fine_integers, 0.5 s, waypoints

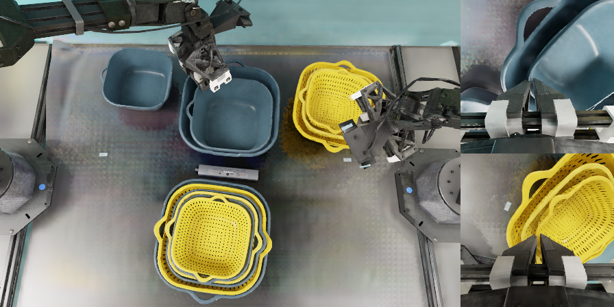R 133 -282 81, 21 13 -97, 81 53 25, 2. L 228 57 74, -16 -13 -98, -74 -64 21, 2. Camera -129 12 716, 29 -2 -96, 2 -100 3
13312,-28168,8141,14358,26354,3330,198,22846,5663,7428,26817,-12310,-1417,201

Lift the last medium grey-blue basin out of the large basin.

13053,-28255,8789,14394,26353,3344,0,23167,5768,7970,26451,-12014,-1639,0
